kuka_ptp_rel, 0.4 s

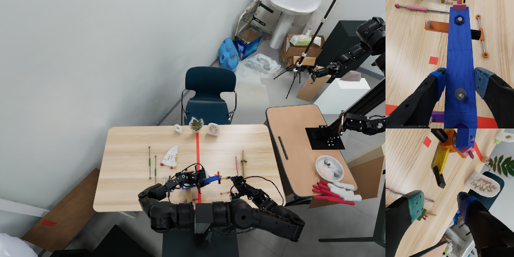R joints -63 72 15 115 -47 1 8, 208 -208 166, 60 43 -68, 49 47 73, 36. L joints -32 -29 71 85 -30 -27 15, 234 -73 118, 10 -82 -56, -99 -11 -1, 30. Camera -97 46 1329, 49 -3 -87, -4 -100 1

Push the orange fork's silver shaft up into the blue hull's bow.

R: PTP_REL {A1 4.51, A2 -1.70, A3 -1.34, A4 2.70, A5 11.60, A6 14.56, A7 -5.72}
R: GRIP(36.6)
L: PTP_REL {A1 -1.50, A2 2.35, A3 1.71, A4 -2.21, A5 -0.14, A6 -0.69, A7 4.78}
L: GRIP(0.0)
